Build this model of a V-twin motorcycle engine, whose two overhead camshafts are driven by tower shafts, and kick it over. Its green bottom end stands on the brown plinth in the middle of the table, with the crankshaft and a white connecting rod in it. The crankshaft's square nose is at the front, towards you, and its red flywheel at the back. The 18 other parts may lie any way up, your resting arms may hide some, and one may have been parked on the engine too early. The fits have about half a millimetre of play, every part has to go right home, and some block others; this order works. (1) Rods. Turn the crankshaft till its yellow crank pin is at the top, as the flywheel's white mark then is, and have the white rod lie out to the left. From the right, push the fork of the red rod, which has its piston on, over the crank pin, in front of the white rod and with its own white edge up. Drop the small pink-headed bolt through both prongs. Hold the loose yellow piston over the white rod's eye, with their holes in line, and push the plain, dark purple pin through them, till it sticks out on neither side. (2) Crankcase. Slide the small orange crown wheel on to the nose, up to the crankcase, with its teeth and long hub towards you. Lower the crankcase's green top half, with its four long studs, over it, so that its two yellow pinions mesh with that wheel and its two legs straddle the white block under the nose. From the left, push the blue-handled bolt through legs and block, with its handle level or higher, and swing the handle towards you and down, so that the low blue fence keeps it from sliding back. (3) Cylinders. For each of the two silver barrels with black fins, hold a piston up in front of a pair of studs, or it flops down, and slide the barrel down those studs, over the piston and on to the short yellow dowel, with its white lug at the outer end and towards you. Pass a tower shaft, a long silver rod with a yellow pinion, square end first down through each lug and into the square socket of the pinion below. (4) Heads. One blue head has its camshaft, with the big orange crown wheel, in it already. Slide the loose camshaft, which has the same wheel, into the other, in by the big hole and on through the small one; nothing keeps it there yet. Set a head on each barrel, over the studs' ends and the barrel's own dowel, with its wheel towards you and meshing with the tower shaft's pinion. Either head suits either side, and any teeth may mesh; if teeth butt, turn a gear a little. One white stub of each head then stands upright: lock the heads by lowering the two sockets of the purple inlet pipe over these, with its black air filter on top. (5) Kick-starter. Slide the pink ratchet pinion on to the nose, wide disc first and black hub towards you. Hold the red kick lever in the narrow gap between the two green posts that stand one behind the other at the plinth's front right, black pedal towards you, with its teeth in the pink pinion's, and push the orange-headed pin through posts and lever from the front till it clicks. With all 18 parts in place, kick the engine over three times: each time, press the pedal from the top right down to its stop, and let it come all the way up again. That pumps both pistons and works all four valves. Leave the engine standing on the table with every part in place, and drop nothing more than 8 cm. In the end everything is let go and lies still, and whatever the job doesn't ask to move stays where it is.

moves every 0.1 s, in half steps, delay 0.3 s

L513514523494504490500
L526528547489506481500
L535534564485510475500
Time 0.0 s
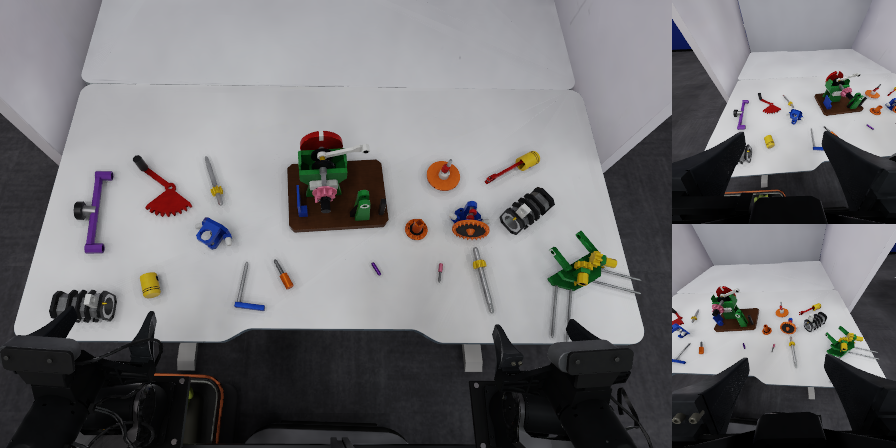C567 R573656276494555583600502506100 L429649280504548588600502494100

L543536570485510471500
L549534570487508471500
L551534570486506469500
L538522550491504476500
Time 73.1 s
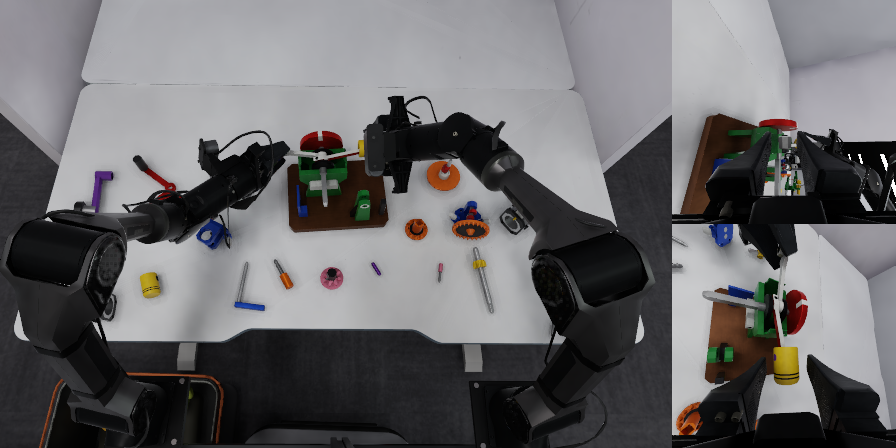C567 R520677363448575541493449586053 L480675361569523569529404503032

R500496500
hold
hold
hold
hold
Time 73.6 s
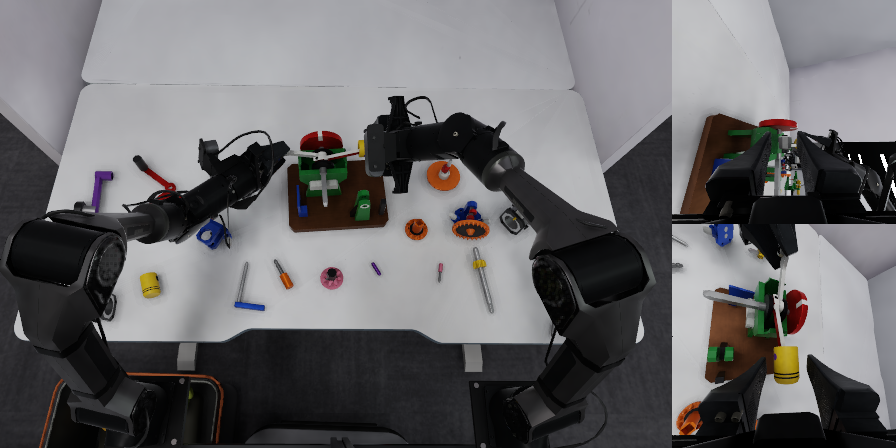C567 R520676363447575541493448585053 L480675361569523569529404503032

R510486492 L485494487
R521472483 L471492473
R529460479496506502500 L468488467500496506500
R533458474490512504500 L472484469503494512500
R533474474480524509500 L485482475507488524500
R533488474475532511500 L493486480510482536500
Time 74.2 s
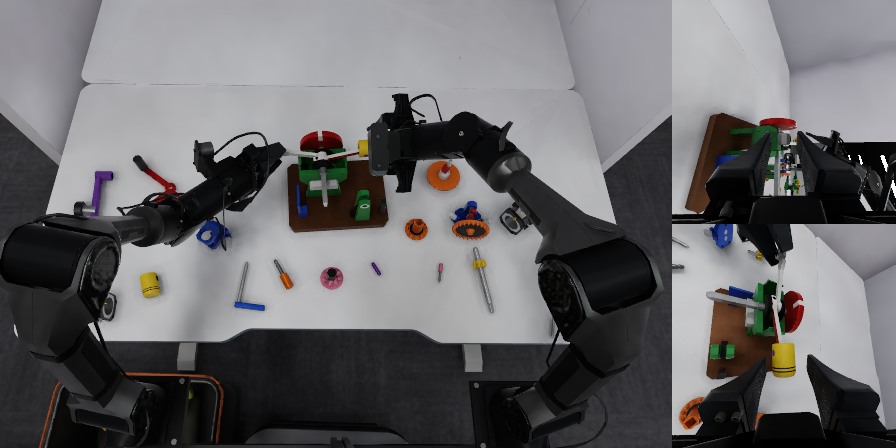C567 R523671361447574543494447584053 L476674359567524570529404504032

R531508474468538510500 L501488476510480542500
R529520473466540510500 L503488470510482546500
R527532471464540508500 L498486460508484548500
R525540469464540508500 L496486454508488550500
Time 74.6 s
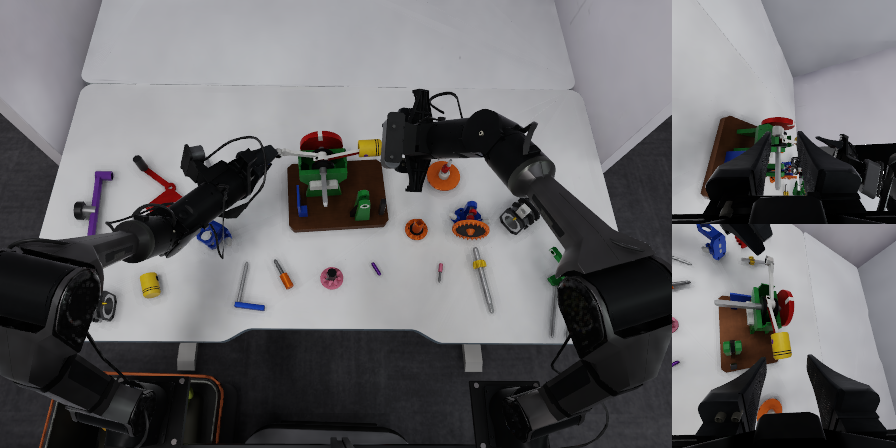C567 R528667358450575544511455589053 L475669355557529577544410501032

R525546469466540506500 L488484451505494552500
R524552465466540506500 L480480449503500554500
R524552465466542504478 L472478449501508552527
R522552465468542504478 L470478449498516550527
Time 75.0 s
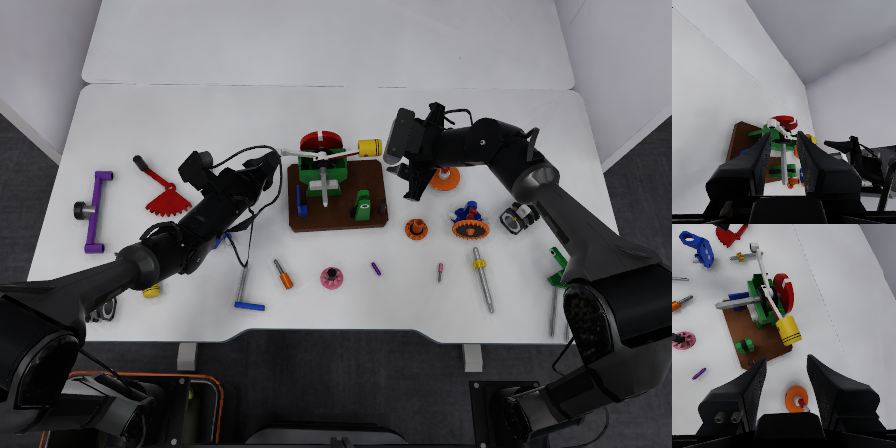C567 R532672354457581540533473590053 L475664349542537583566425500032

R522550465470542501490 L472476451498524546514
R522550463470542499500 L474472455500530544500
R522548463472542499500 L464468460500530542500
R524546463472542499500 L454464464502532544500
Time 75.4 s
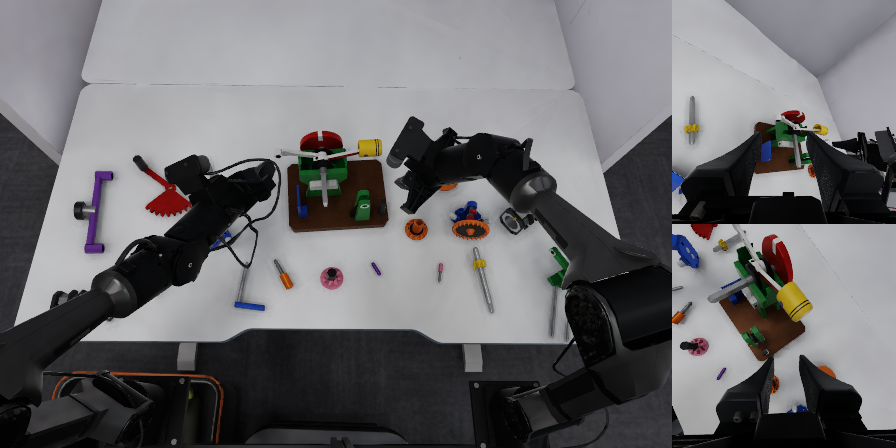C567 R537681348464587534554490583032 L471660340536548580583445495059

R524546461474544499500 L450468466506536544500
R524544459474544497500 L452468466508538538500
R524542459476544497500 L460472468512540531500
R526538459478544495500 L464476470513542527500
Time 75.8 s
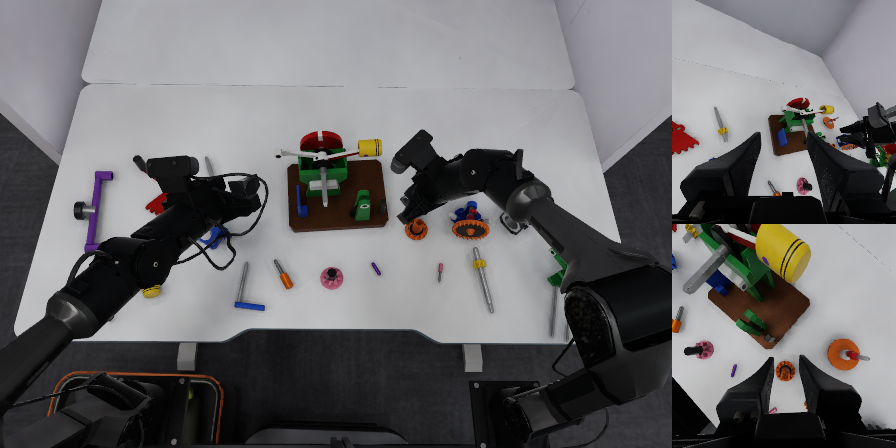C567 R541688342472592527573502568032 L463654334537556574592466480059

R526538459478546495500 L467486476519544523500
R526536457478546495500 L467494480525544521500
R528534457480546493500 L467506482529544515500
R528534455480546493500 L467518480531544513500
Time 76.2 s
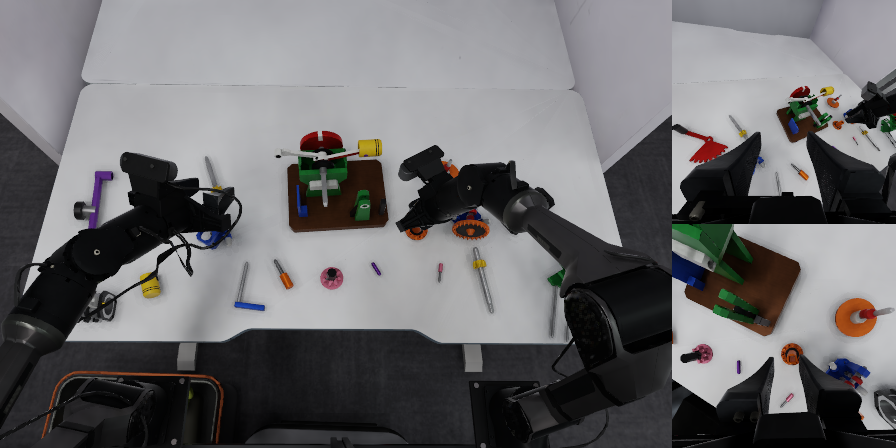C567 R545694335480596521588508547032 L456651328543558569590482459059

R528532453480544491500 L477518483524536507500
R528530453480542491500 L487516487518528503500
R528526453480540491500 L496512492508516500500
R526522457482536491500 L502510494502510498500
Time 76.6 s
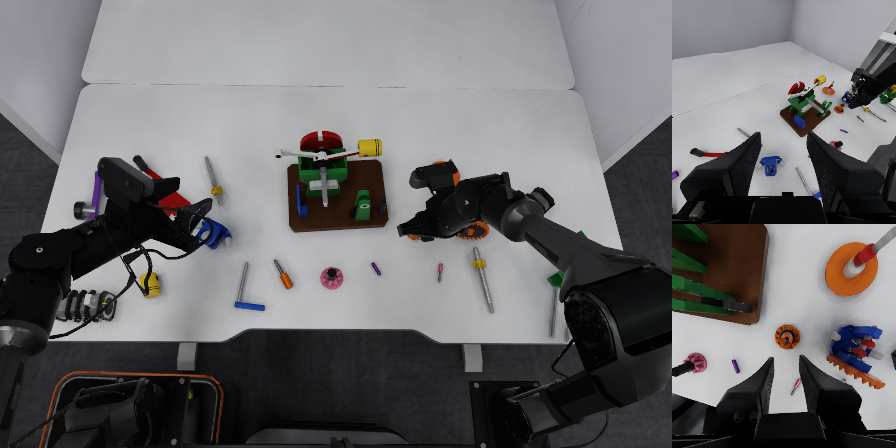C567 R550699328488598515597509521032 L449652326553551568579499439059

R522518463486528493500 L502508496498504496500
R518512467488522493500 L504510496496502496500
R517510471490518492500 L504510498496502496500
R515508473490516492500 L504510498496502496500
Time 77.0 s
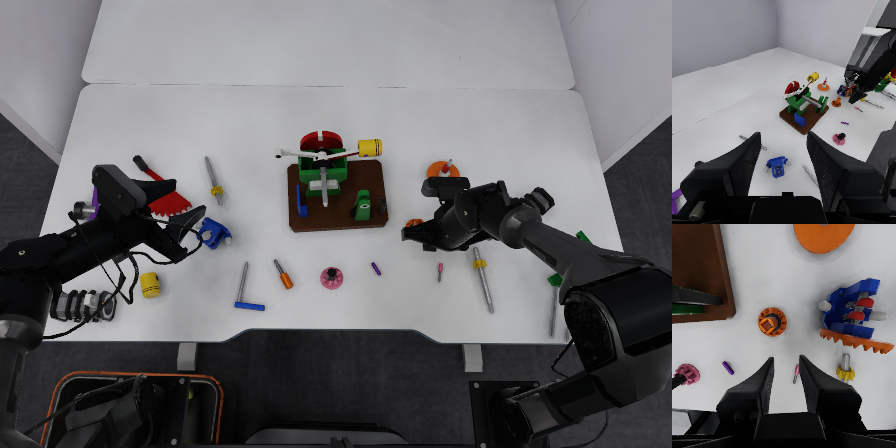C567 R553703323494599508600506499032 L448652325557548567575503434059

R515508475490514494500 L502508498
R515506475490514494500 L502504498
R513506477490512494500
R511506479492510494500
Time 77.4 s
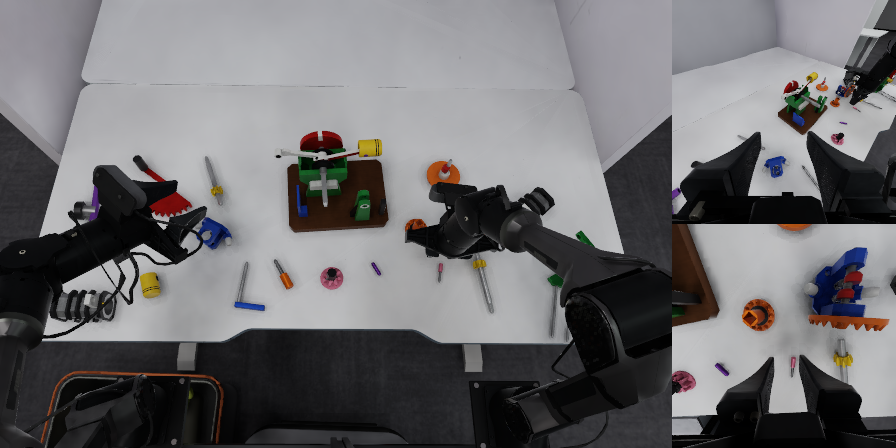C567 R555704320497600505599503489032 L449653325558548566575501434059

R511506481492508494500
R509504486494504496500
R507504488496502496500
R508502490
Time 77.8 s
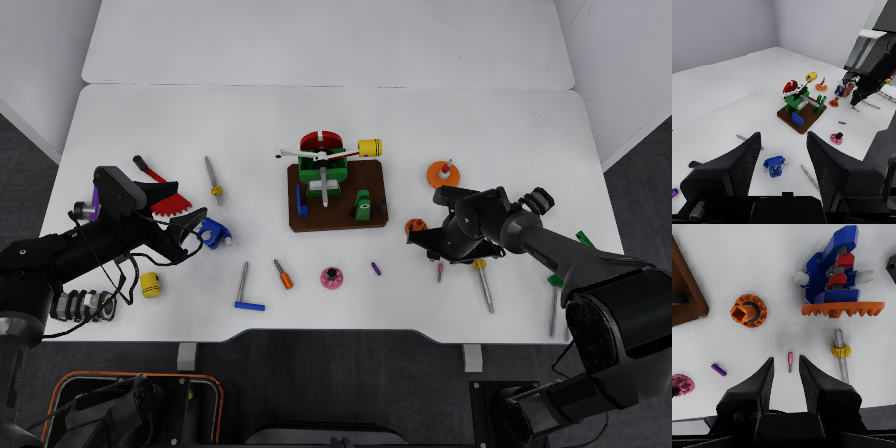C567 R556704318498600502598502483032 L449653325558548565575501433059

R506504490
R506502492
R504502492
R504502494
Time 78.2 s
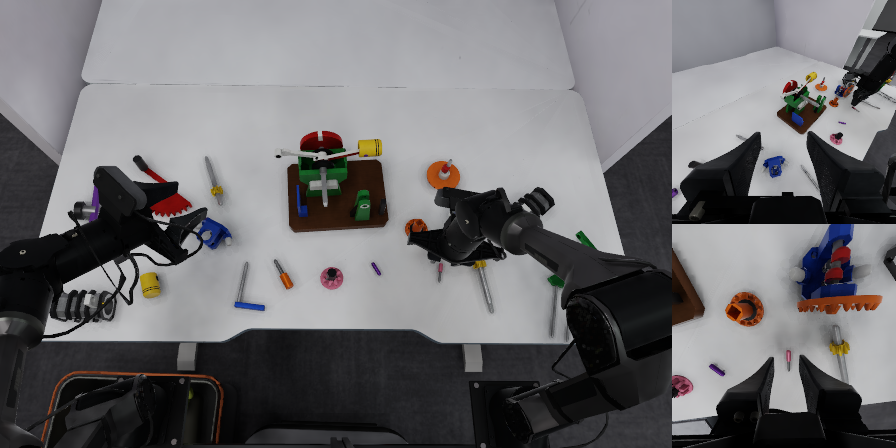C567 R557704317499600502598501482032 L449653325558548565575501433059

hold
hold
hold
hold
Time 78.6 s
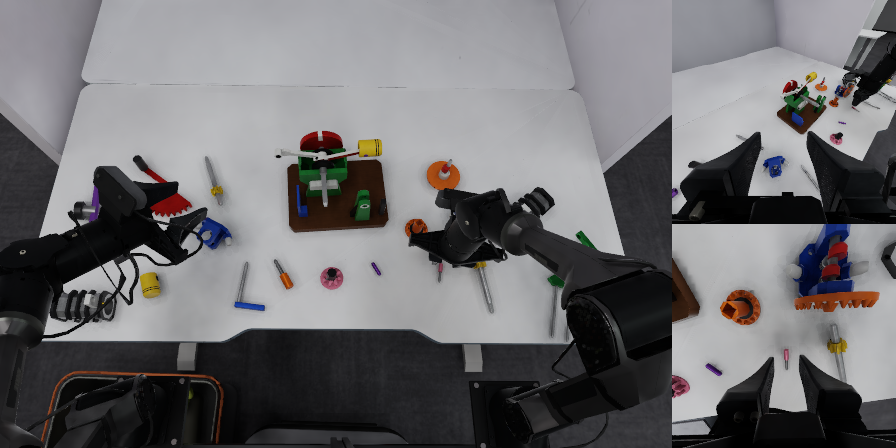C567 R557704316500600501598500482032 L449653325558548565575501433059

R498512500
R498522500
R498528502
R496526504
R496522506
R496522506
R496522504
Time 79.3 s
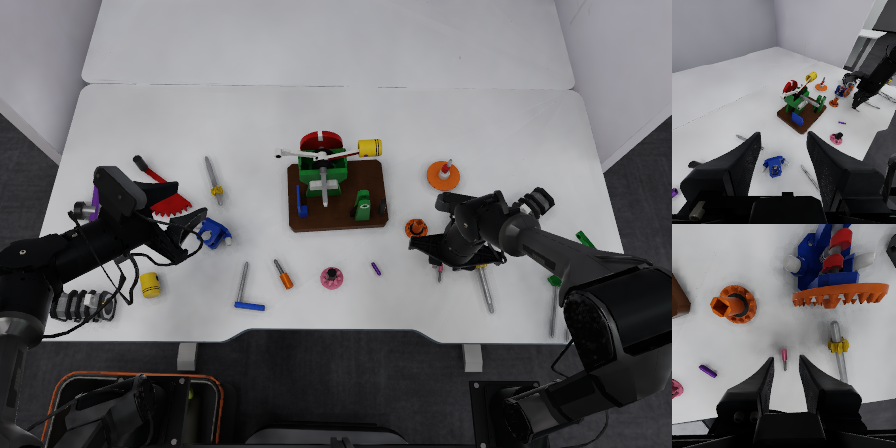C567 R558707315501600500598499482032 L449653325558548565575501433059

R496522504
R496524504
R496518504
R496514504
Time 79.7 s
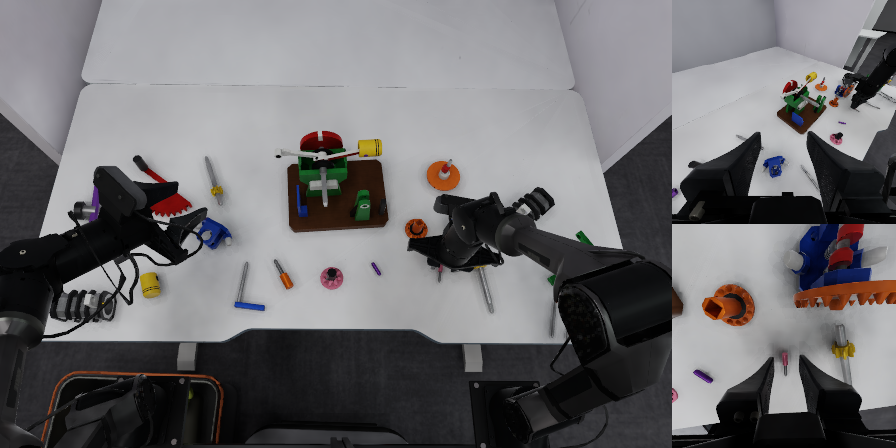C567 R557709315501600500598499481032 L449653325558548565575501433059

R496508504
R498508504
R498508504
R496506504
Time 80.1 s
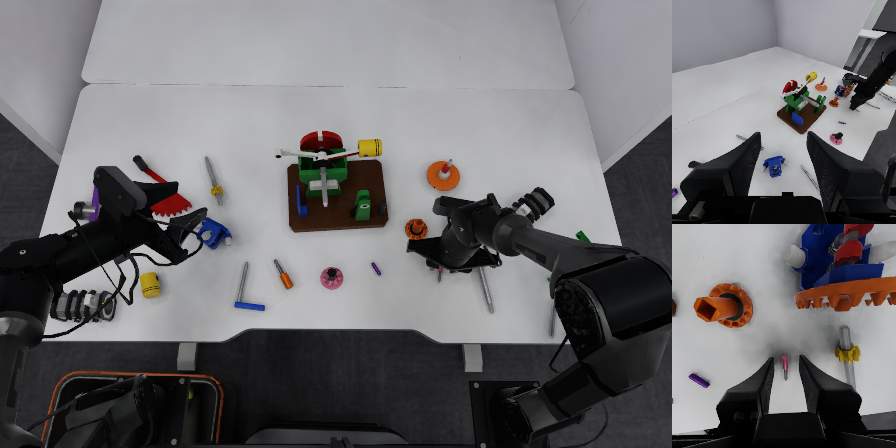C567 R557711315501600500598499481032 L449653325558548565575501433059

R498506502
hold
hold
hold
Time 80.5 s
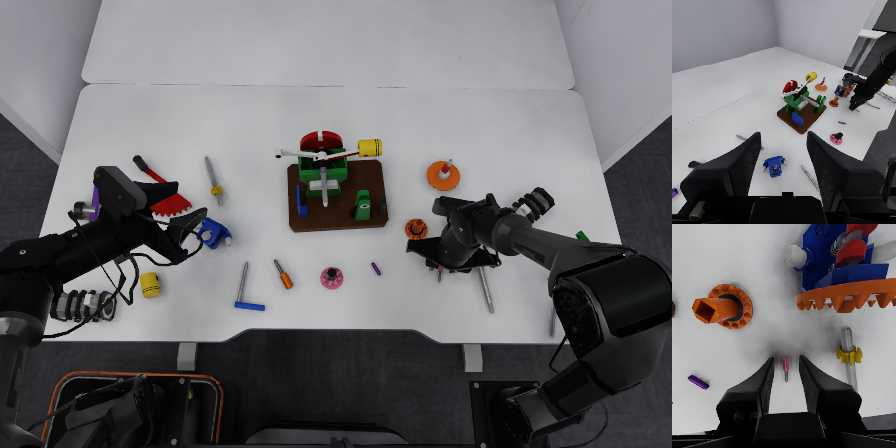C567 R557711316500600500598500481032 L449653325558548565575501433059

hold
R500500500500498500468
R500500500500498500468
R500500500500500500483
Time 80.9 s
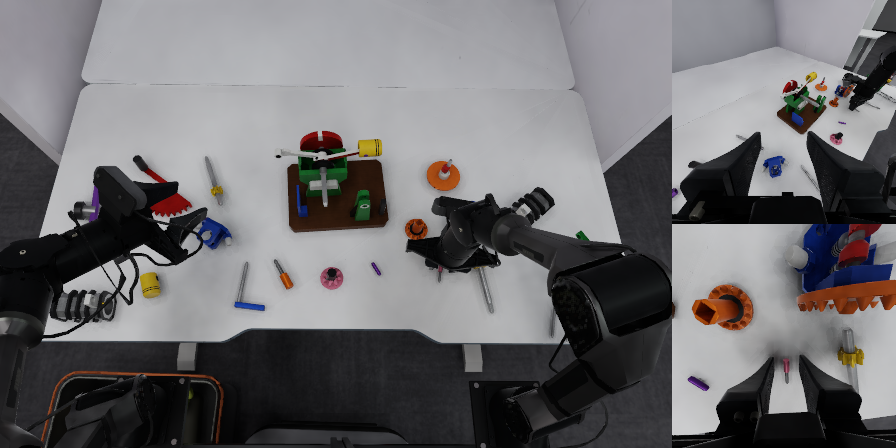C567 R557712316500600500598500481032 L449653325558548565575501433059

R500500500500500500494
R500500500500500500494
R500500500500500500494
hold
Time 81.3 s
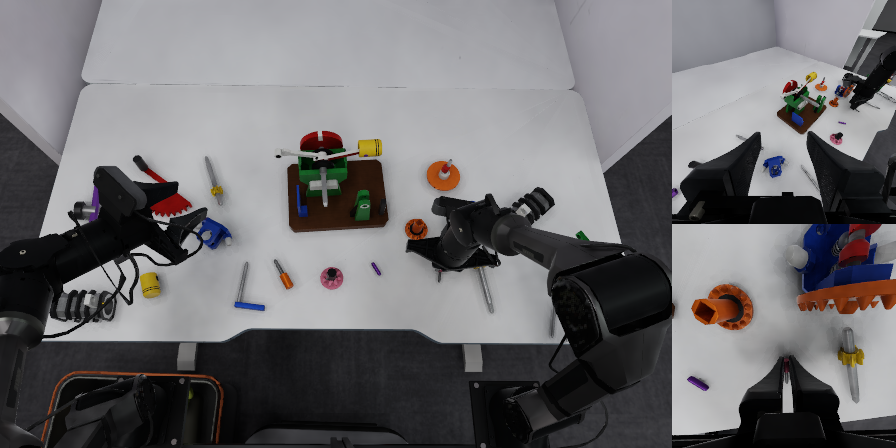C567 R557712316500600500598500481006 L449653325558548565575501433059

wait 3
R500474500
R500450500
R475452519508492506494
R448464541517486511494
R440480545519482513494
R432480545525478515494
R426480544527474517494
R426468544531470517494
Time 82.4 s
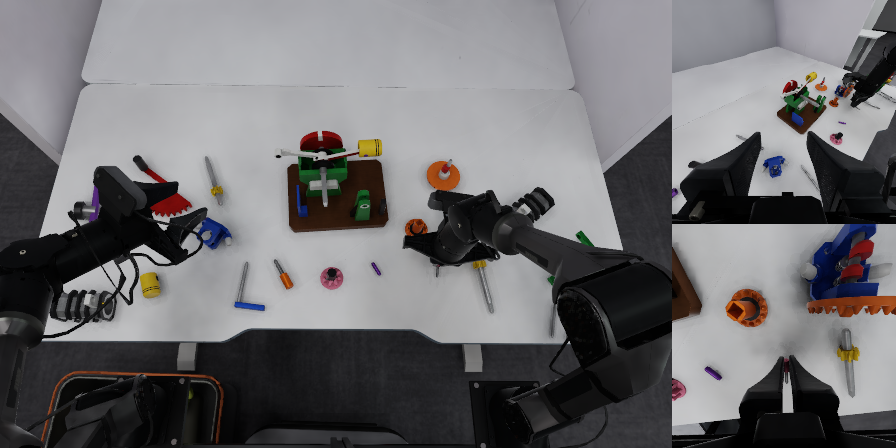C567 R552706319498600505599503488006 L449653325558548565575501433059

R428456544535470516494
R434440549541470516494
R437426555545472516494
R441420555545474514494
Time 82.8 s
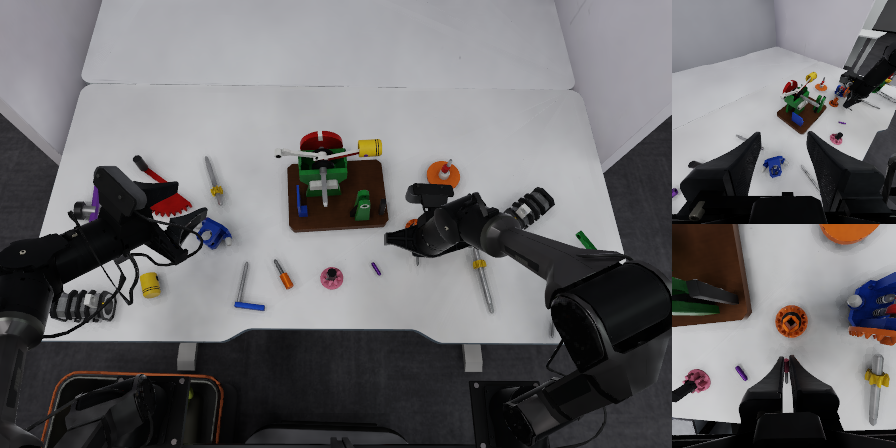C567 R542705324489598518599510506007 L449653325558548565575501433059

R444420553543476514494
R442414553545478514494
R443408555547476514494
R437402555549476514494
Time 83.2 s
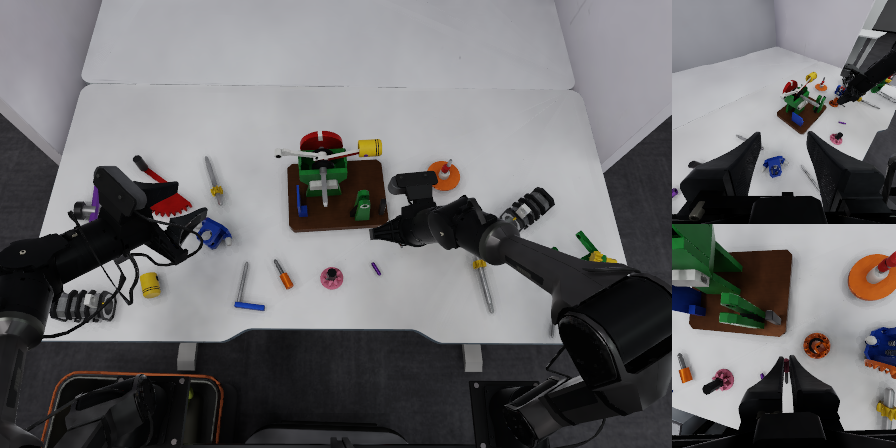C567 R533696331478591535596514523007 L449653325558548565575501433059

R434398553551476514494
R430398549551476516494
R428398546551476514494
R424402540551476514494
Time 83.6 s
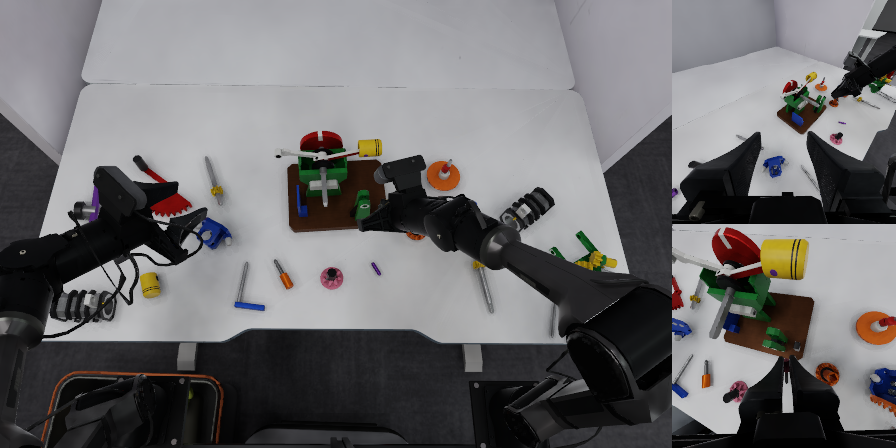C567 R524685338467580551591513538007 L449653325558548565575501433059

R422404534549478516494
R417414530547478514494
R415424526547478514494
R435444519535486510494
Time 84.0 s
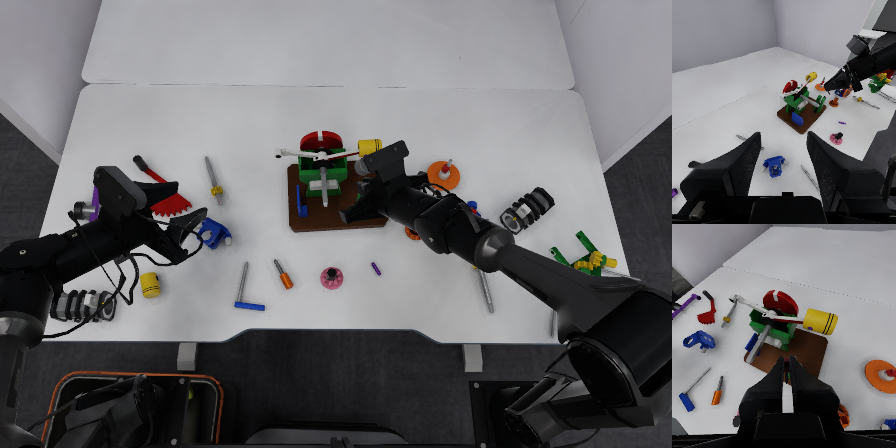C567 R513673344455563563584507553007 L449653325558548565575501433059

R433460519535488510494
R425468522539488510494
R437472519533492510494
R450492532536500508494
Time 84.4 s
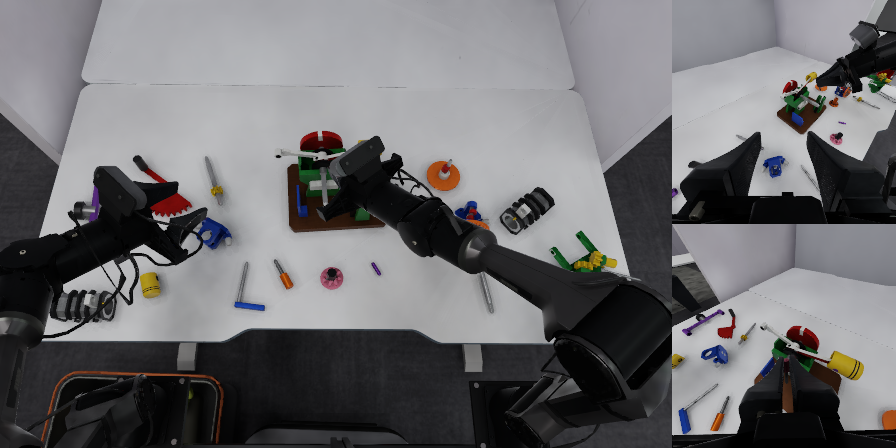C567 R501667346445548568577499564007 L449653325558548565575501433059

R460508544538506506494
R470510543534508504494
R490490547532512504494
R506470550530514505494
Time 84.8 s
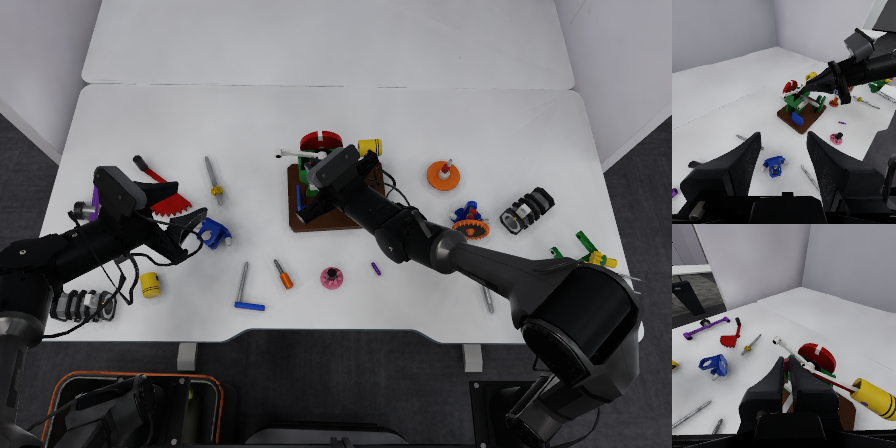C567 R491669350441534573574489566007 L449653325558548565575501433059

R510462544526512507494
R512454537522510507494
R512446533518508507494
R511458527514508507494
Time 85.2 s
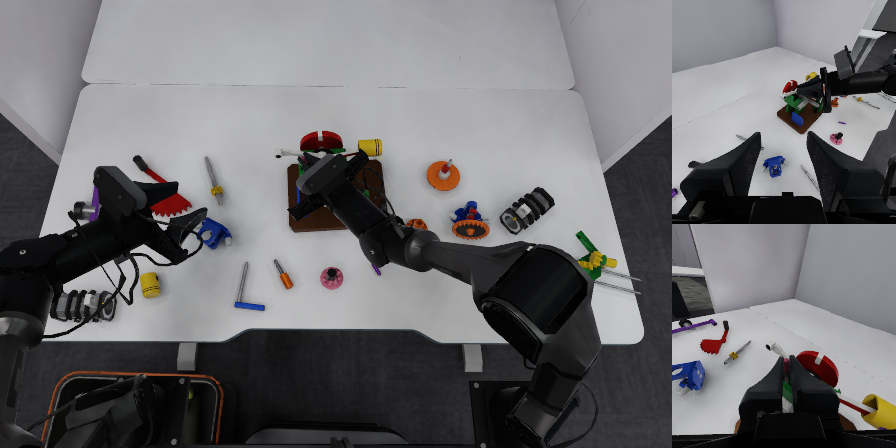C567 R489671355444524579577479561007 L449653325558548565575501433059

R513474519510506506494
R513484515506506506494
R513494513504504504494
R513500511504504504494
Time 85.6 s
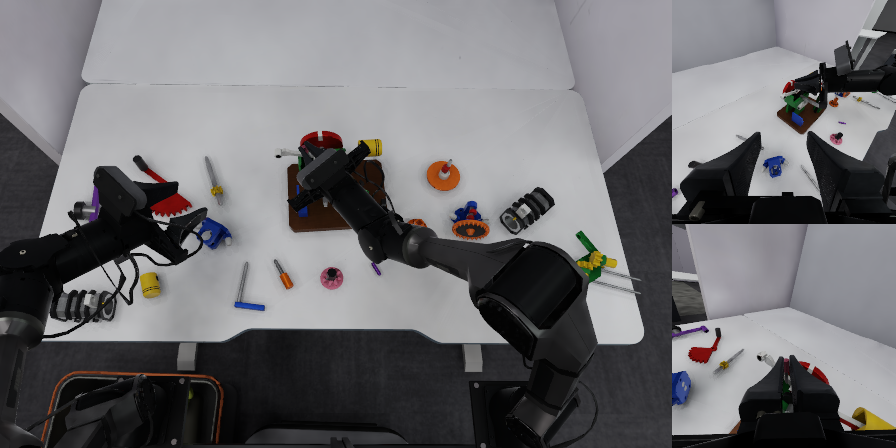C567 R490668358445518581578477558007 L449653325558548565575501433059

R510498510
R508494508
R506488508
R506486508
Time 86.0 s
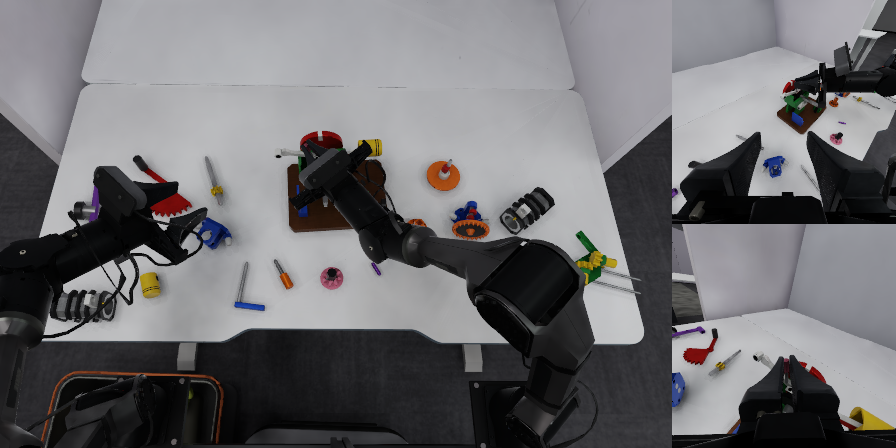C567 R491669358446517582579476557007 L449653325558548565575501433059

R506486508
R506486508
R504488506
R502490504
R500492502
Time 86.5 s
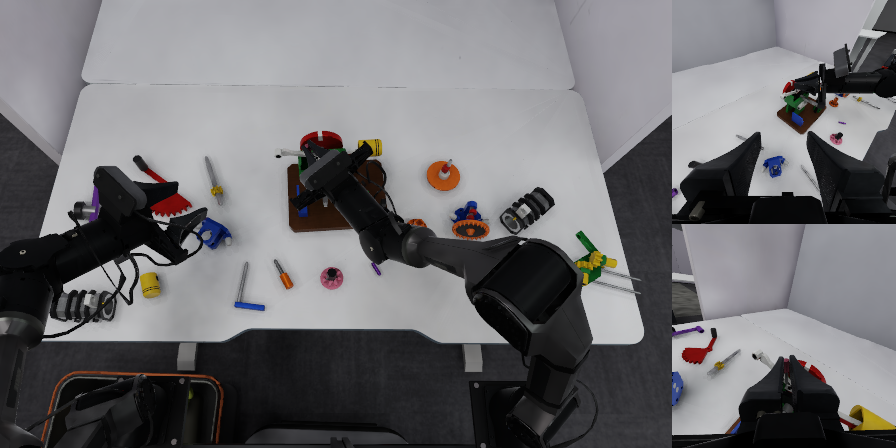C567 R491669359446517582579476557007 L449653325558548565575501433059

R500494502
R500494502
R500494502
R500494502
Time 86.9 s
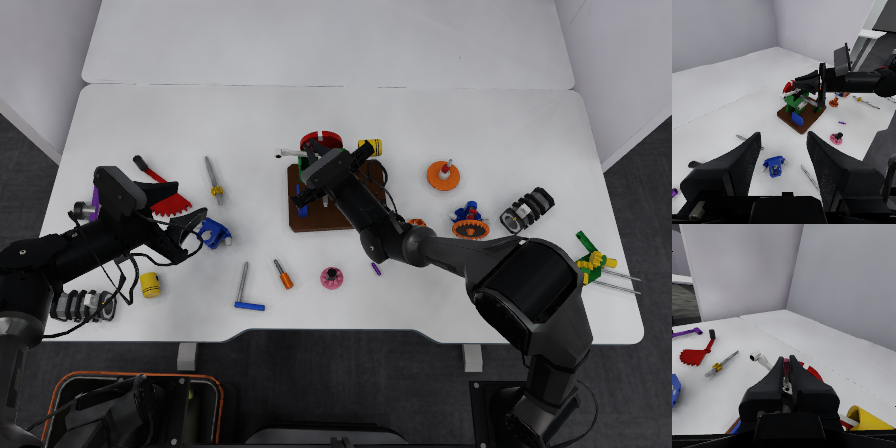C567 R492669359446516583579476556007 L449653325558548565575501433059

R500496500
R498496500
R498496500
R498496500
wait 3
R500502498
R502504498
R502506498498500498494
R502510498
R504514498
R504516498498500496494
R504516496
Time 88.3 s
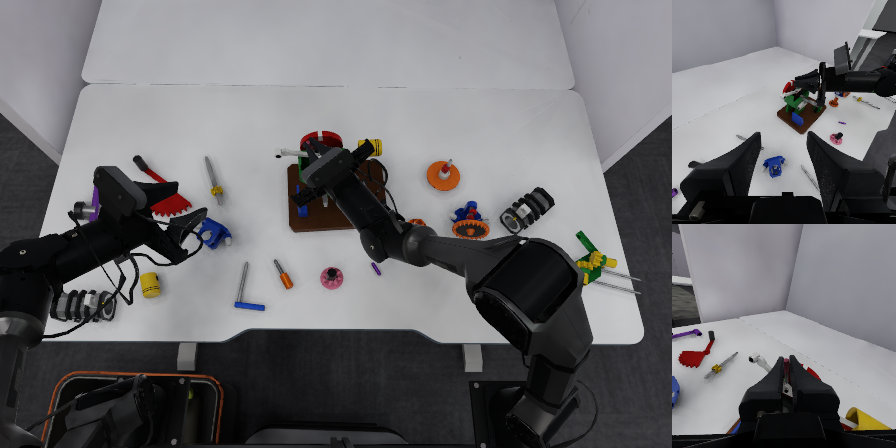C567 R492668360446515583580476556007 L449653325558548565575501433059

R504516496
R504516496
R504516496
R504516496
R504514498
R502510500
R502506500
R502506500
R502506500
